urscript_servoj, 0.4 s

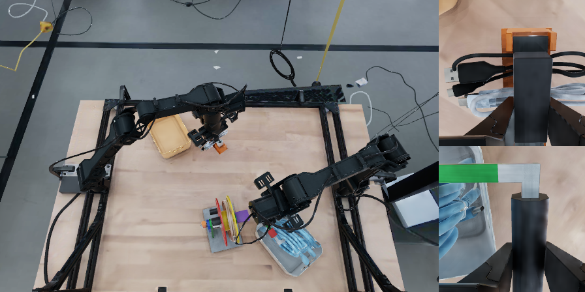R joints 22 97 78 -69 9 -12, -89 -162 141, 14 9 -99, 82 55 17, 20. L joints 22 133 124 -79 0 -106, 163 27 114, 1 -3 -100, 62 -79 3, 20. Camera -301 6 1029, 42 0 -91, 1 -100 0
servoj([0.3921, 1.6930, 1.3579, -1.2072, 0.1565, -0.2092]) # right
rq_move(192) # right
servoj([0.3768, 2.3246, 2.1617, -1.3731, -0.0049, -1.8555]) # left
rq_move(192) # left

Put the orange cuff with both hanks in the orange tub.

servoj([0.3817, 1.6675, 1.2310, -1.1127, 0.1244, -0.2204]) # right
rq_move(255) # right
servoj([0.5307, 1.9887, 1.7838, -1.3529, -0.0003, -2.4187]) # left
rq_move(233) # left
